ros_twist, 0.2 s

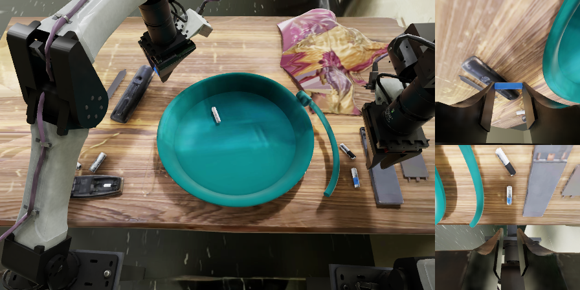R 225 -287 100, 0 0 -100, 4 -100 0, 22. L 455 176 79, 6 -4 -100, -80 -61 -2, 43. Camera 7 -1 599, 43 5 -90, 5 -100 -2

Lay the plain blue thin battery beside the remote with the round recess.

right_twist: {linear: {x: 0.000, y: 0.000, z: 0.000}, angular: {x: 0.00, y: 0.00, z: 0.00}}
right_gripper: {position: 0.022}
left_twist: {linear: {x: 0.007, y: 0.013, z: -0.110}, angular: {x: 0.05, y: 0.10, z: 0.03}}
left_gripper: {position: 0.000}
